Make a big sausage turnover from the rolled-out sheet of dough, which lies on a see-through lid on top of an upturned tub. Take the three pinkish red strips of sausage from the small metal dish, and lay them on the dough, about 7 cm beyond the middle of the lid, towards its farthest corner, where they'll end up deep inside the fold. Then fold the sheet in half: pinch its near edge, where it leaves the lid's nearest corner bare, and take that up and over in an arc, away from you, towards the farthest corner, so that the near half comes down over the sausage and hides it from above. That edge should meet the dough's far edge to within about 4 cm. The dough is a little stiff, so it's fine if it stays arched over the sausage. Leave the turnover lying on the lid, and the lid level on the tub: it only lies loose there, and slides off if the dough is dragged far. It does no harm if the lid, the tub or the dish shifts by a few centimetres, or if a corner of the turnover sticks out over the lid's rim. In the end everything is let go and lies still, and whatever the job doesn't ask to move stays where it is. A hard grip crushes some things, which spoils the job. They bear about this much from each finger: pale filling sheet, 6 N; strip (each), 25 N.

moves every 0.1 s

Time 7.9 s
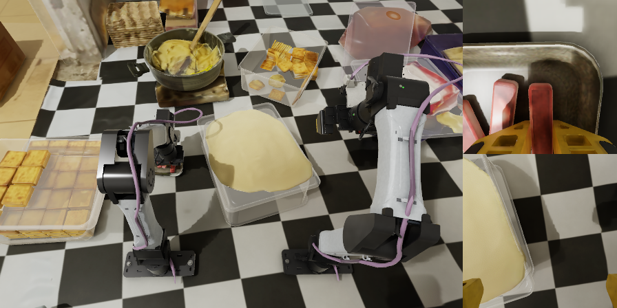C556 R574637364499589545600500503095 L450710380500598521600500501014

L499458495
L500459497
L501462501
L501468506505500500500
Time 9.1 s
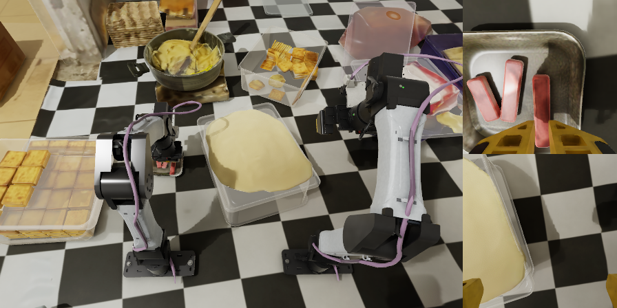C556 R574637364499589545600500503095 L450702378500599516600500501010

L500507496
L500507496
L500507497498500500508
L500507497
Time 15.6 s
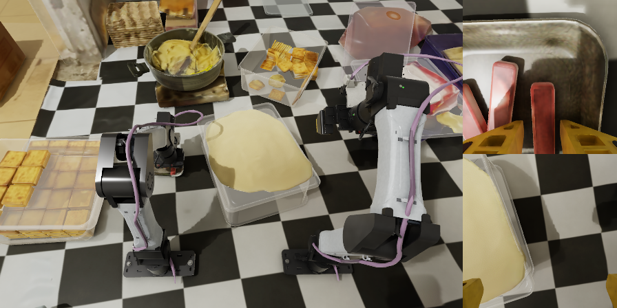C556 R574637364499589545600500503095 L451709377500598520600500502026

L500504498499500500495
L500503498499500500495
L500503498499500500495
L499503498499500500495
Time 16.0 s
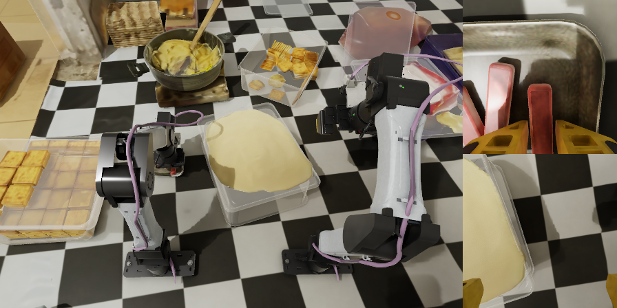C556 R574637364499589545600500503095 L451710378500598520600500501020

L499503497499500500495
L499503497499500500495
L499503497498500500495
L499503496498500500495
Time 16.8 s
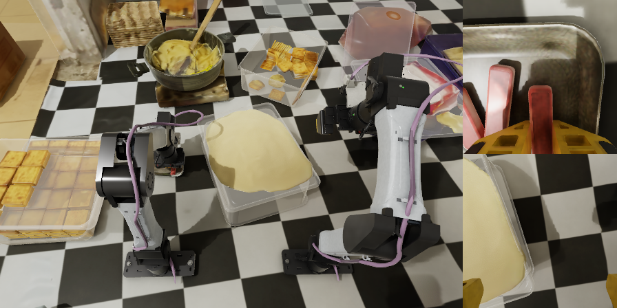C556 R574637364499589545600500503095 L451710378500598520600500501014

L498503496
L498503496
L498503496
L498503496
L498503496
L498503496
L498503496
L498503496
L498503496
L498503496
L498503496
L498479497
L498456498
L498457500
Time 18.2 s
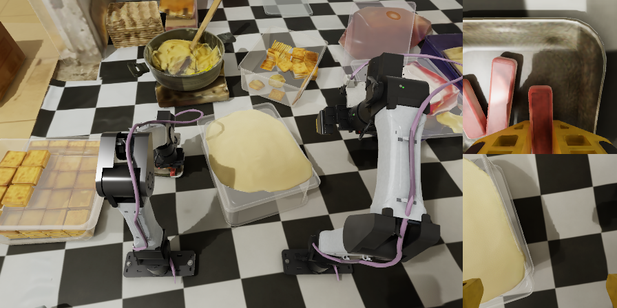C556 R574637364499589545600500503095 L451707376500599515600500501014

L499462504
L498472503504500500500
L499478503504500500500
L499478506506500500500
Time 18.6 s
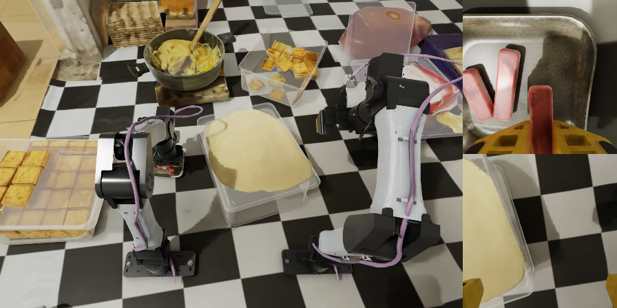C556 R574637364499589545600500503095 L451704375500599512600500501014

L499477509507500500500
L499479510507500500500
L499485509506500500500
L499494504
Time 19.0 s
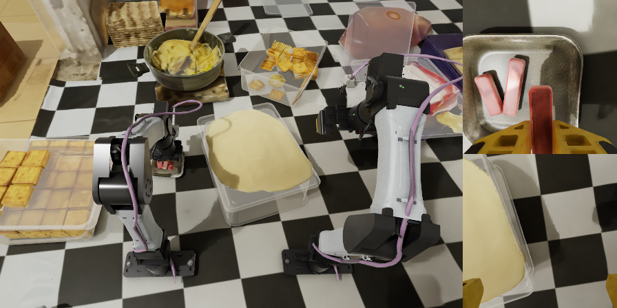C556 R574637364499589545600500503095 L451699377500598519600500501014

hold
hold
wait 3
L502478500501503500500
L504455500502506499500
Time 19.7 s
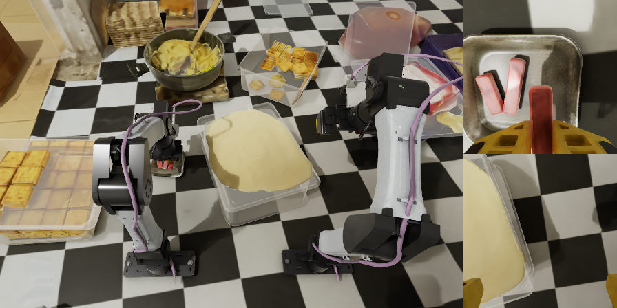C556 R574637364499589545600500503095 L451698377500598519600500501014

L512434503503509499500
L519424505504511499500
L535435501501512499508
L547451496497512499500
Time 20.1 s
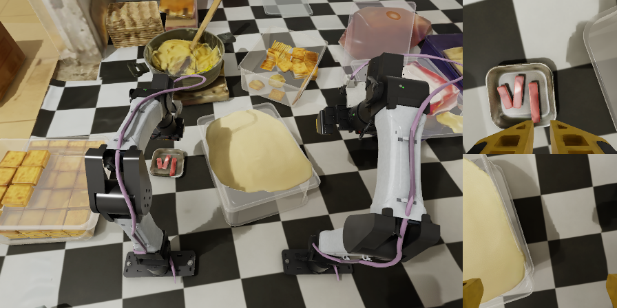C556 R574637364499589545600500503095 L458672383502596529600501490011

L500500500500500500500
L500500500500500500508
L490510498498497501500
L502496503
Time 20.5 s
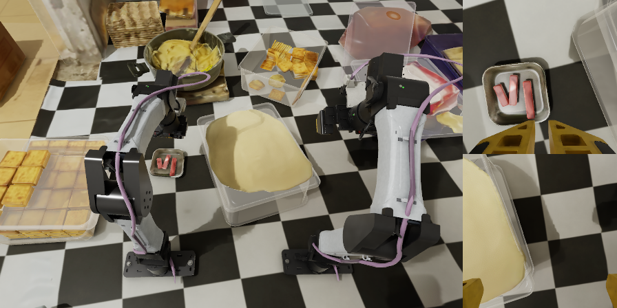C556 R574637364499589545600500503095 L459671382503596529599501489010

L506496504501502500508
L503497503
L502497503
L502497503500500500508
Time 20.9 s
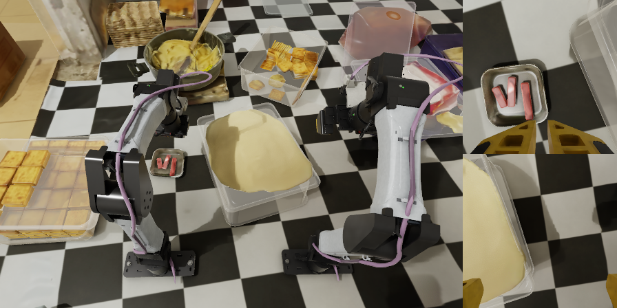C556 R574637364499589545600500503095 L460670383503595530599501489008

L501498502
hold
L500504499499500500508
L500505499
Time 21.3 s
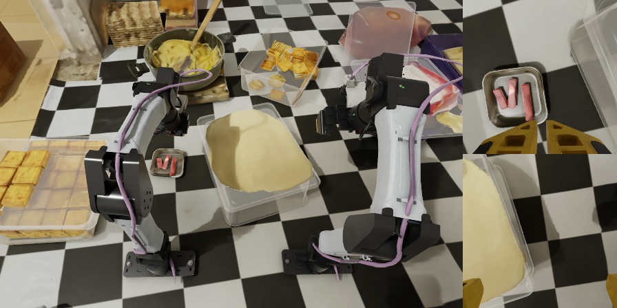C556 R574637364499589545600500503095 L460669383503595531599501488006

L500504500
L500504500499500500508
L500504500
L500503500
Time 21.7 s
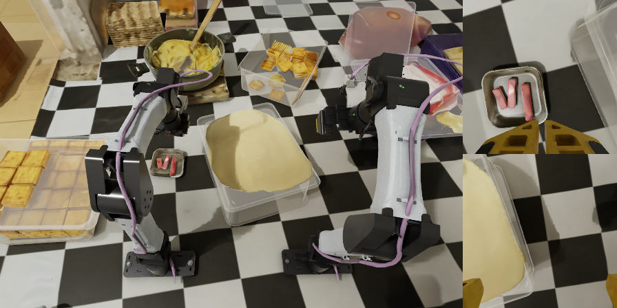C556 R574637364499589545600500503095 L460670384503595530599501488004

L500502499500500500508
hold
hold
L500501500500500500508
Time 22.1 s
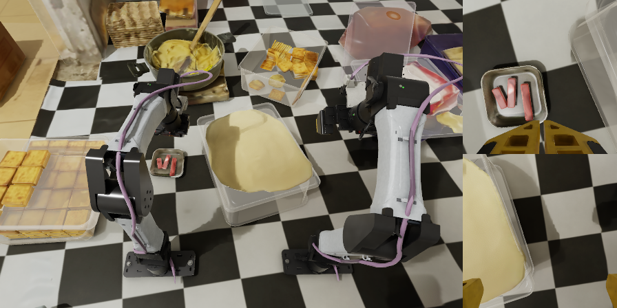C556 R574637364499589545600500503095 L460670383503595530599501488002

hold
hold
L500499500500500500508
hold
hold
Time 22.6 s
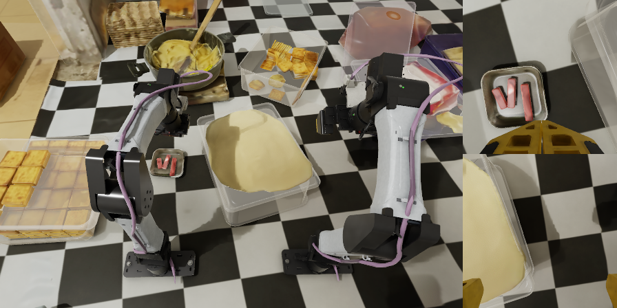C556 R574637364499589545600500503095 L460670383503595530599501488000

hold
hold
L494512496498499500527
L487525492497497500527
L482536489496496500515
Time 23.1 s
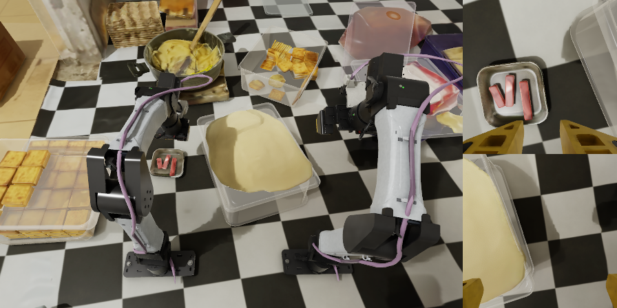C556 R574637364499589545600500503095 L459676381502597526599500489027

L481538490496496500500
L482534496499496499500
L486531500501497499500
L491523502501498499500
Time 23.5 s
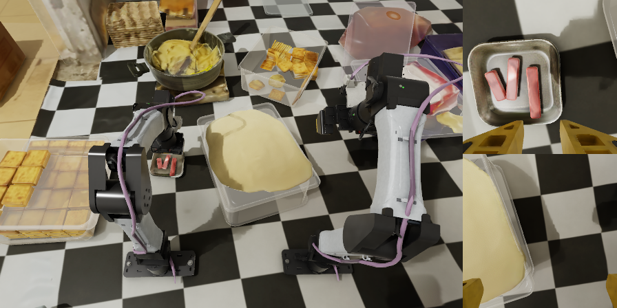C556 R574637364499589545600500503095 L454687377501598521600500494027

L494521504501498499500
L496519505501498499500
L496521503499498499500
L496520501
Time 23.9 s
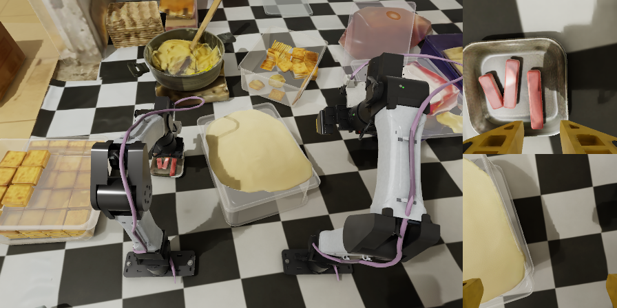C556 R574637364499589545600500503095 L453694377501598520600500495027

L496517501499498499500
L496514501
L496512501499497499500
L496512500
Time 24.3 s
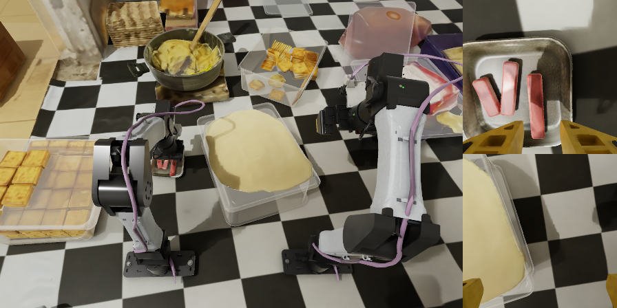C556 R574637364499589545600500503095 L453698378500598520600500495027

L497512499499497499500
L496512498498497499500
L497509499498497499500
L497506500
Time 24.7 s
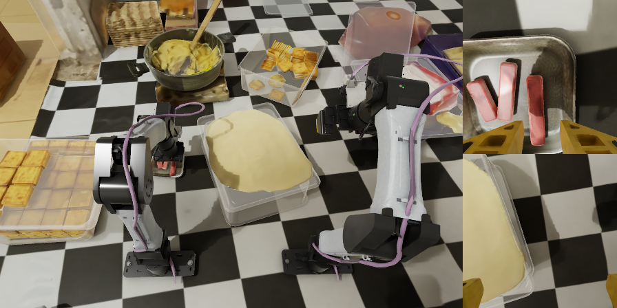C556 R574637364499589545600500503095 L452700378500598519600500496027

L497504499
L497503499
L497503499
L497503499
L497503499
